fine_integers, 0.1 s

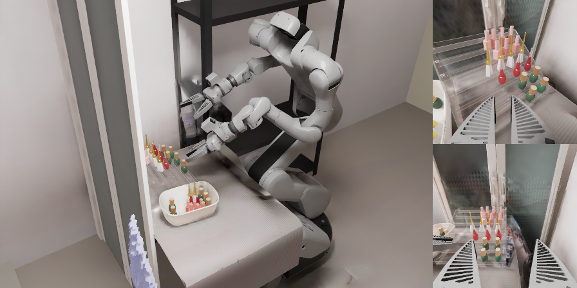R 344 -264 223, 94 -2 -35, -3 -100 -2, 119. L 465 -62 127, 63 -45 -63, -59 -81 0, 32. Camera 1243 1311 1272, -46 -69 -56, -83 56 0
34355,-26358,22296,-25773,559,-17915,11911,46499,-6232,12710,24962,-8108,11845,3185

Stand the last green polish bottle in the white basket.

34355,-26358,22296,-25773,559,-17915,11911,43788,-8281,11602,25415,-7851,11432,3310
